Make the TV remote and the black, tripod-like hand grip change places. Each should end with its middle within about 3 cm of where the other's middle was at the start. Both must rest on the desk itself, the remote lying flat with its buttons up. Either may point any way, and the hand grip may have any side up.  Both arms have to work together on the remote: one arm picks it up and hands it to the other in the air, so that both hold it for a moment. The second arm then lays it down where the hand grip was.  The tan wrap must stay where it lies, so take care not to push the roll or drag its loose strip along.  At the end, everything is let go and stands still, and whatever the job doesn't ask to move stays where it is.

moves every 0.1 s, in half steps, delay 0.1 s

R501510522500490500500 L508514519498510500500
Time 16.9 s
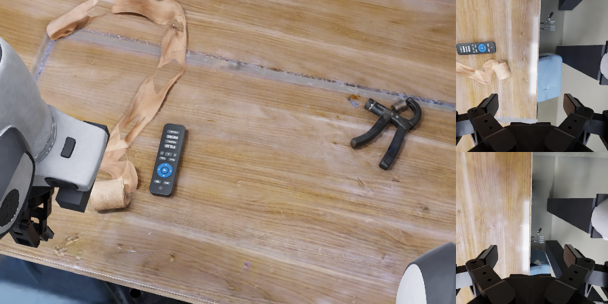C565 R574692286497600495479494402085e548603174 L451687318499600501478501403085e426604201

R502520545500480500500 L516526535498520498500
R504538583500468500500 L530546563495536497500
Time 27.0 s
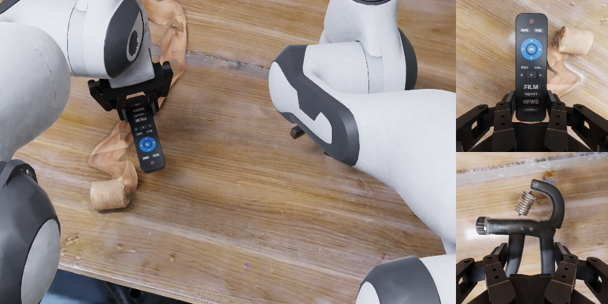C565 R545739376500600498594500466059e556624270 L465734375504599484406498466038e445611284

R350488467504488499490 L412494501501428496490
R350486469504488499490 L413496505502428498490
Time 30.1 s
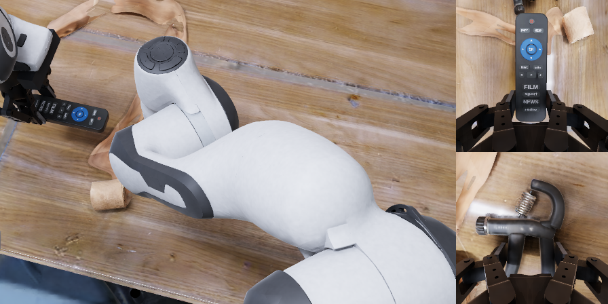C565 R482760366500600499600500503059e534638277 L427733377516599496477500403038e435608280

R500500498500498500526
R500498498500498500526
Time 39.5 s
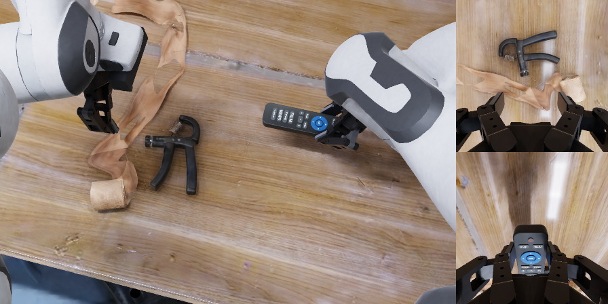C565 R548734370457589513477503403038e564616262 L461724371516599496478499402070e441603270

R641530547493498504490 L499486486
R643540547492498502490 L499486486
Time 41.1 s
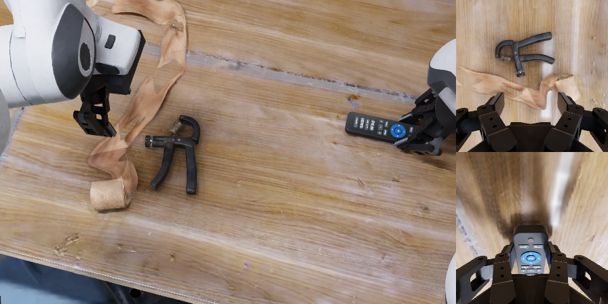C565 R585757378455588512477502403038e580637275 L461722368517599496477500403070e440602267

R501512514 L501502504
R501510516 L501504504
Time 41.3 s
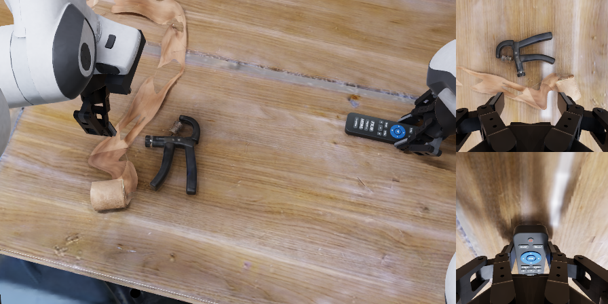C565 R585758378455589512477502403038e580638275 L461721369517599496477500403070e440602267

R501508514 L501504504
R502508510 L501504504
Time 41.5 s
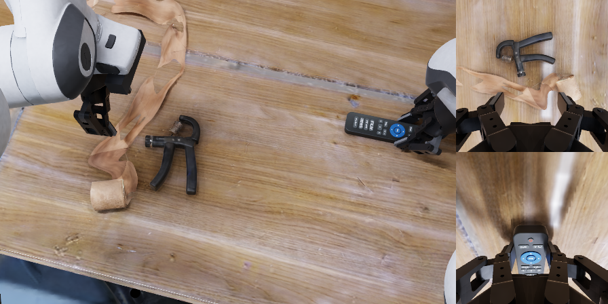C565 R585758379456589512478502402038e580639276 L461721369517599496477500403070e440602267

R500506502 L500504502
R502506498 L500504502
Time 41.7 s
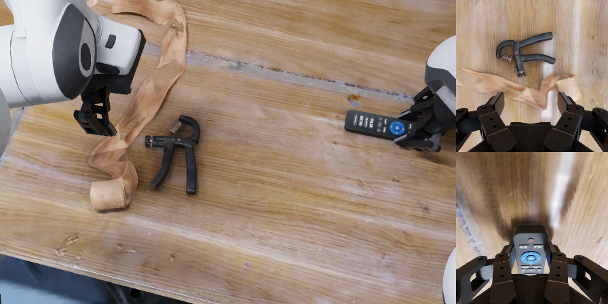C565 R585758380456589511478501402038e580640276 L461721369517599496477500403070e440602267

R501506496 L500504502
R501506496
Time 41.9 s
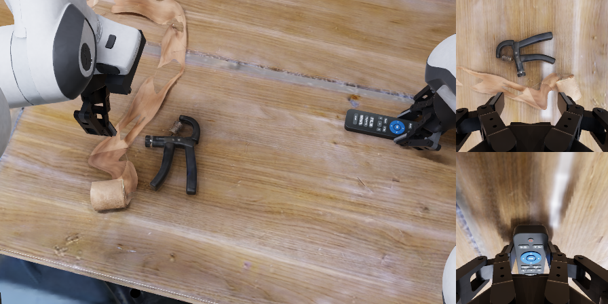C565 R585758380456589511478501403038e580640276 L461722369516599496477500403070e440602268

R501506496
R501506494
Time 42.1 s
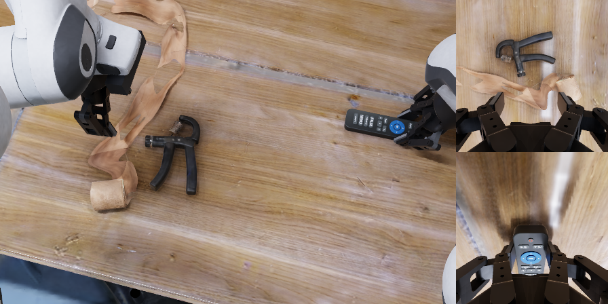C565 R585758380455589511478500403038e580640277 L461722369516599496477500403070e440602268

R501506494
R501506494
R501506494
R501506494
R501506494
R501506494
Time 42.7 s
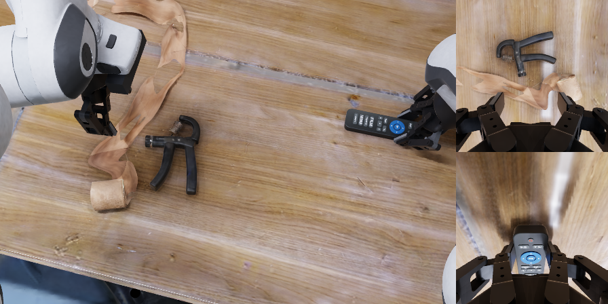C565 R585758380455589511478500403038e580640277 L461722369516599496477500403070e440602268

R501504494498500500531
R501502494498500500531
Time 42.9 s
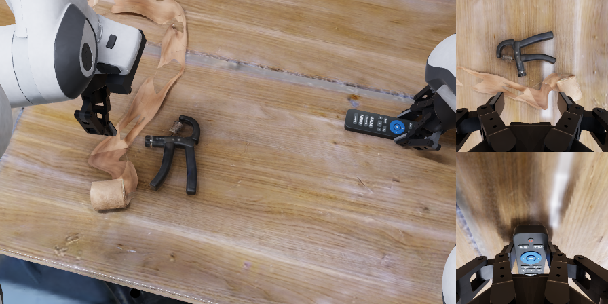C565 R585758380455589511478500403038e580640277 L461722369516599496477500403070e440602268

R501488494498500500531
R501472496498500500524
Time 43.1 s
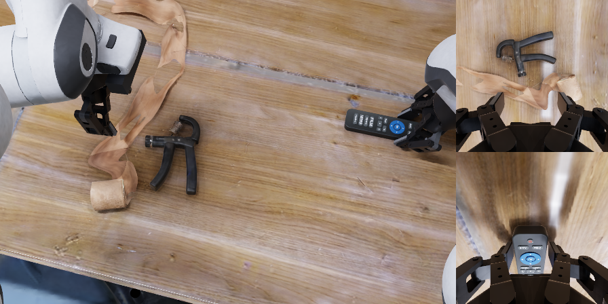C565 R585759380456589510478500403052e580640277 L461722369516599496477500403070e440602268

R502432500500500500512
R500400500
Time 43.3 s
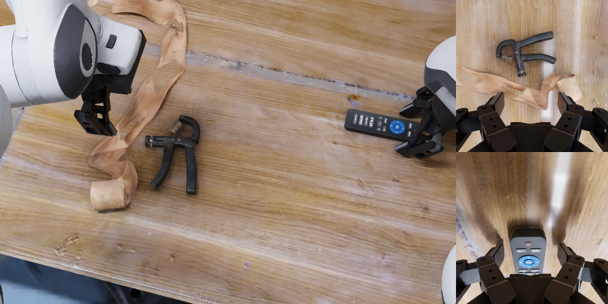C565 R585759380456589510478499403070e581641277 L461722369516599496477500403070e440602268

R500376498
R500362492
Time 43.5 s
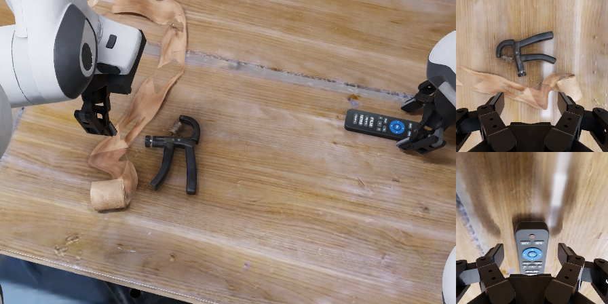C565 R585755381455589510478499403070e580639276 L461722369516599496477500403070e440602268

R501378485
R500398482
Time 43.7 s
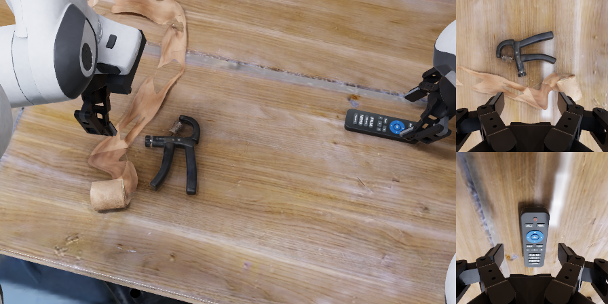C565 R585747382455589510478500403070e580636274 L461722369516599496477500403070e440602268

R502434479
R501460477
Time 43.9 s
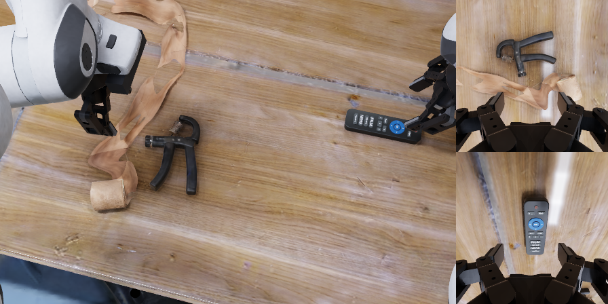C565 R585740383455589510478500403070e579633273 L461722369516599496477500403070e440602268

R501476475
R499480476
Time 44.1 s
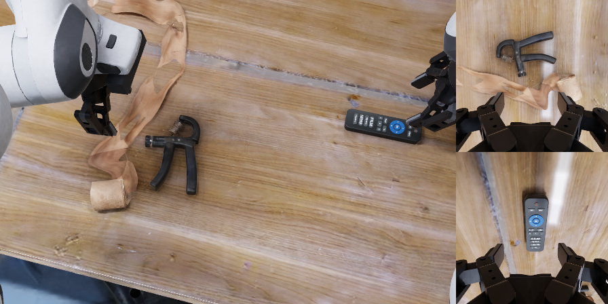C565 R585738383455589510478500403070e579632272 L461722369516599496477500403070e440602268

R499480478
R500478480
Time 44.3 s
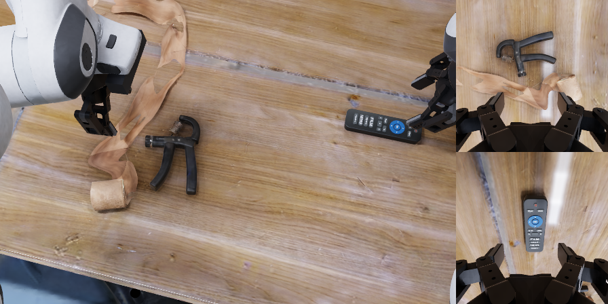C565 R585739382455589510478500403070e579632272 L461722369516599496477500403070e440602268

R498480482
R497484488
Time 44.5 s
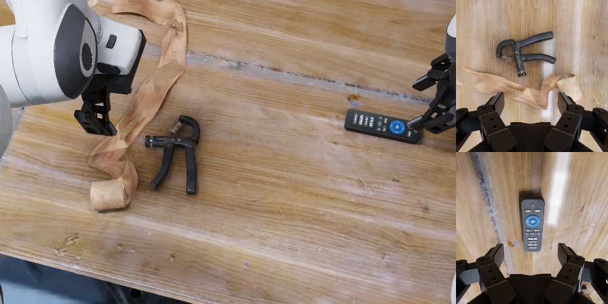C565 R585737381456589510478499403070e579631271 L461722369516599496477500403070e440602268

R496492493
hold
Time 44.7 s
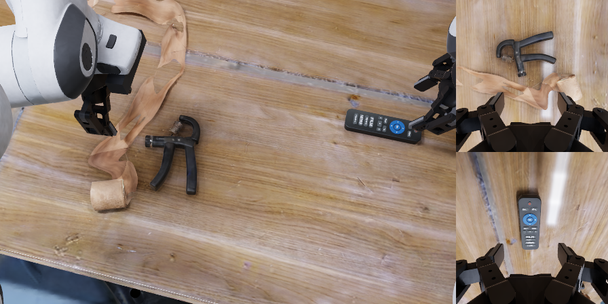C565 R585736379456589510478499403070e578629270 L461722369516599496477500403070e440602268

R498506502
R499508506
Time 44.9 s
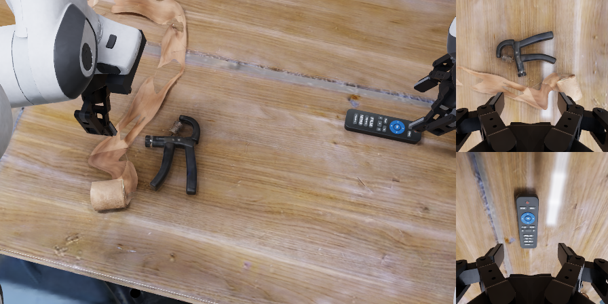C565 R585735379456589509478499403070e578628269 L461722369516599496477500403070e440602268

R500506508
R502504510
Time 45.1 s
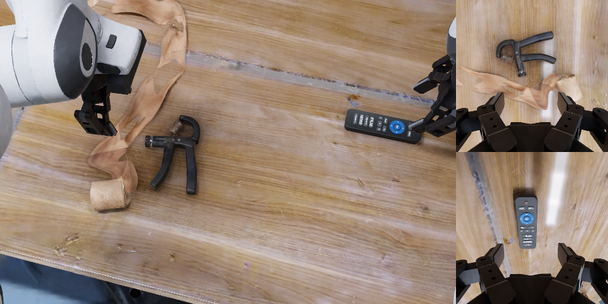C565 R585735378456589509478499403070e578628269 L461722369516599496477500403070e440602268

R502504510
R502504510
R500504510
R500504510
R500504510
R500502510
R500502510
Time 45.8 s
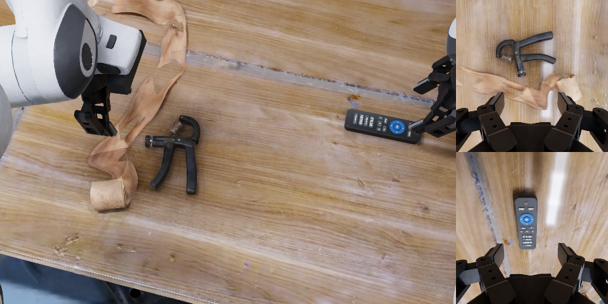C565 R585736378456589509478499403070e578628270 L461722369516599496477500403070e440602268

R500500508
R499500504
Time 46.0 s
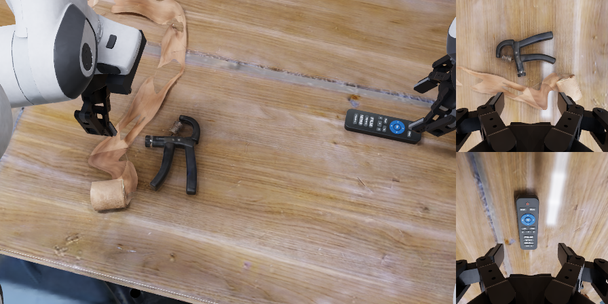C565 R585736379456589509478499403070e578629270 L461722369516599496477500403070e440602268

hold
hold
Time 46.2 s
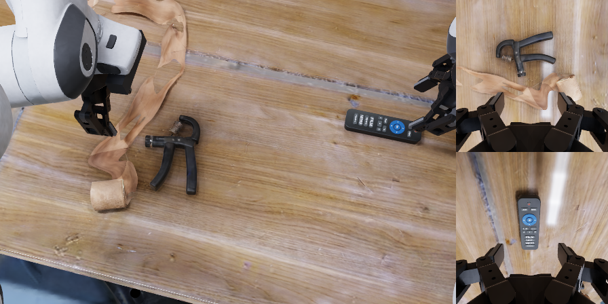C565 R585736380456589510478499403070e578629270 L461722369516599496477500403070e440602268

hold
hold
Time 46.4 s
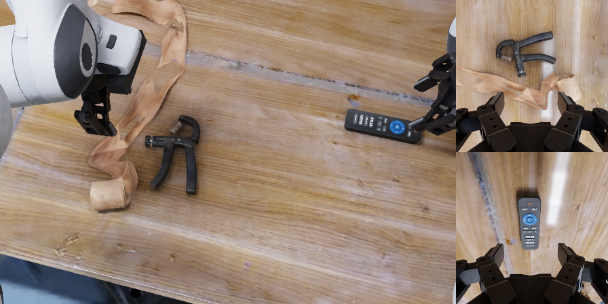C565 R585736380456589510478500403070e578629270 L461722369516599496477500403070e440602268

hold
hold
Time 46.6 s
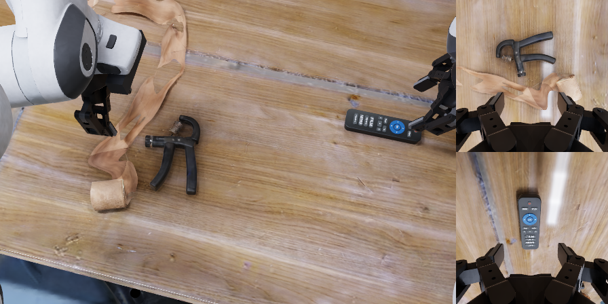C565 R585736380455589510478500403070e578629270 L461722369516599496477500403070e440602268

hold
hold
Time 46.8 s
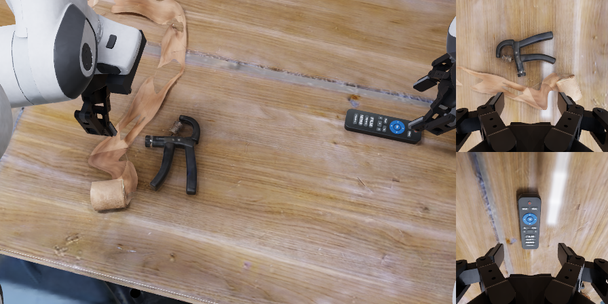C565 R585736380455589510478500403070e578629270 L461722369516599496477500403070e440602268

hold
hold
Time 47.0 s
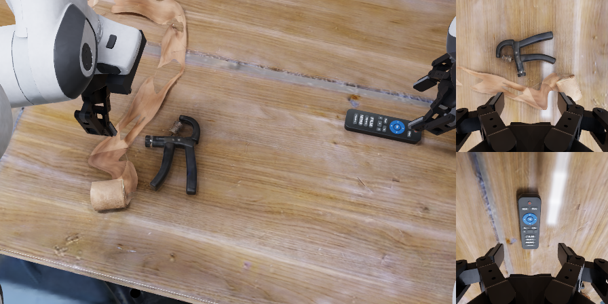C565 R585736380455589510478500403070e578629270 L461722369516599496477500403070e440602268

hold
hold
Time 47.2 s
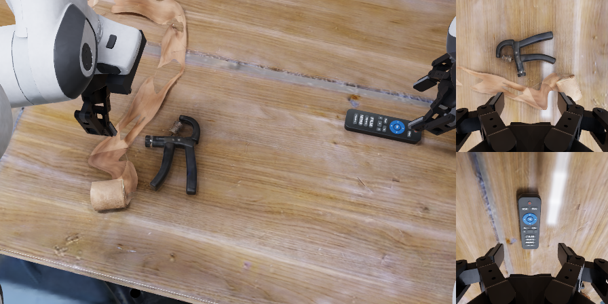C565 R585736380455589510478500403070e578629270 L461722369516599496477500403070e440602268

hold
hold
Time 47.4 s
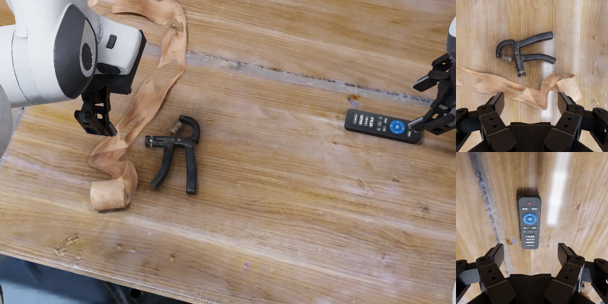C565 R585736380455589510478500403070e578629270 L461722369516599496477500403070e440602268

done
